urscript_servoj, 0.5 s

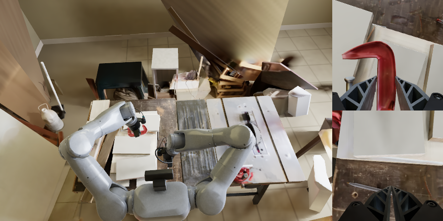R joints 32 -51 -38 -127 80 42 19, 271 -19 92, -2 30 -95, 100 5 0, 0. L joints -44 -60 53 -93 -74 38 -50, 434 129 162, 4 -16 -99, -98 -22 0, 25. Camera -184 -30 1271, 57 -2 -82, -6 -100 -2
servoj([0.5571, -0.8915, -0.6710, -2.2173, 1.3987, 0.7363, 0.3361]) # right
rq_move(255) # right
servoj([-0.7696, -1.0497, 0.9248, -1.6292, -1.2942, 0.6617, -0.8758]) # left
rq_move(179) # left

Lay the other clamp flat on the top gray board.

servoj([0.5483, -1.0172, -0.6417, -2.1883, 1.5114, 0.7161, 0.2579]) # right
servoj([-0.8108, -0.8227, 1.0271, -1.5398, -1.5033, 0.9557, -0.6493]) # left
rq_move(230) # left
